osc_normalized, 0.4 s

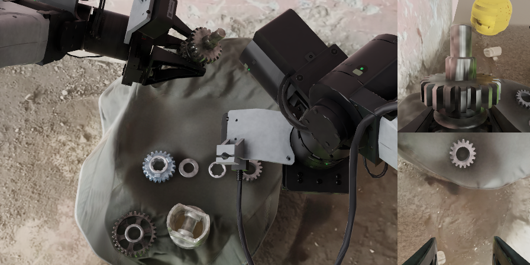R 245 -121 117, 18 0 -98, 98 -1 18, 45. L 388 13 100, -8 -96 -28, -100 7 6, 39. Camera 25 -15 702, 39 3 -92, 4 -100 -2

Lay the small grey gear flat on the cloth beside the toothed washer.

[-0.083, -0.265, 0.109, 0.004, -0.010, 0.007, 0.09, -0.037, -0.032, -0.101, 0.316, -0.012, 0.031, 1.00]
